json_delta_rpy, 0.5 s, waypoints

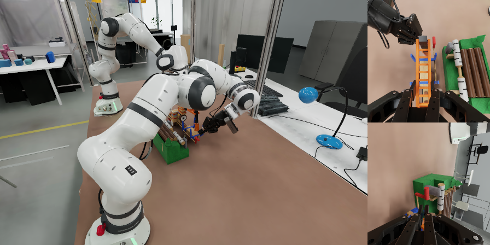R 442 -194 129, -82 15 -55, -57 -7 82, 7. L 424 -47 212, 2 -42 -90, -100 -9 2, 31. Camera 53 -936 716, 30 79 -53, 93 -36 0

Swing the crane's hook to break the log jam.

{"right": {"position": {"x": -0.1, "y": -0.5, "z": -0.3}, "rotation": {"roll": 0.0, "pitch": 0.1, "yaw": 0.0}}, "left": {"position": {"x": -24.3, "y": 33.0, "z": 25.9}, "rotation": {"roll": -13.7, "pitch": -2.6, "yaw": -13.0}, "grip": 0.00}}
